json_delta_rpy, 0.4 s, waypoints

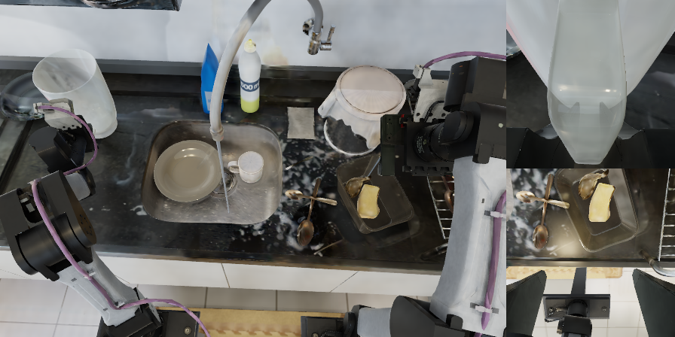R 276 -272 306, 47 0 -88, 2 -100 1, 87. L 473 465 112, 96 22 -19, 22 -97 1, 20. Camera -32 0 849, 48 1 -88, 4 -100 1

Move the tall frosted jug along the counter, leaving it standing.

{"right": {"position": {"x": 0.1, "y": 0.0, "z": 0.1}}, "left": {"position": {"x": 35.4, "y": 11.4, "z": -2.8}, "rotation": {"roll": 0.0, "pitch": -0.1, "yaw": 2.4}, "grip": 0.00}}
